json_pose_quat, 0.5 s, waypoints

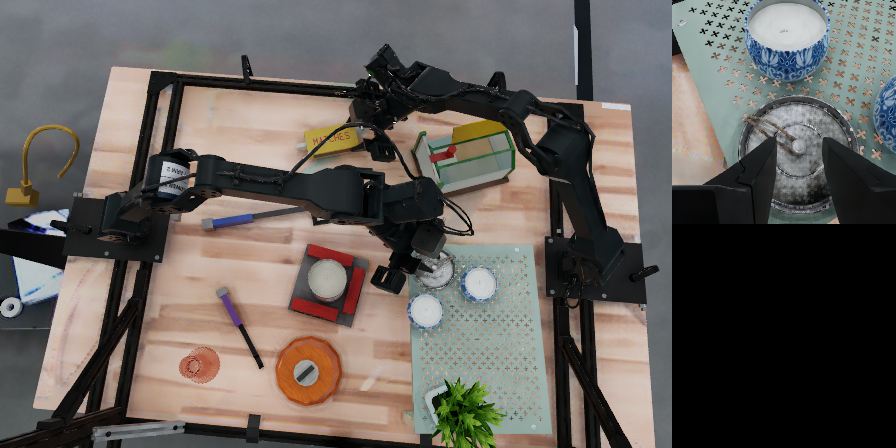R 253 21 34, -16 60 -79, -96 -27 -1, 58. L -41 -131 182, -29 -66 -69, -92 40 0, 24. Camera -200 25 1005, 25 2 -97, 9 -100 1
{"right": {"position": [0.253, 0.021, 0.034], "rotation": [0.202, -0.756, 0.568, 0.256], "gripper": 0.058}, "left": {"position": [-0.041, -0.131, 0.182], "rotation": [0.329, 0.504, -0.769, 0.214], "gripper": 0.024}}

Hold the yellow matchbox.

{"right": {"position": [0.242, 0.016, 0.059], "rotation": [0.200, -0.761, 0.561, 0.258], "gripper": 0.046}, "left": {"position": [-0.033, -0.110, 0.204], "rotation": [0.329, 0.504, -0.770, 0.213]}}
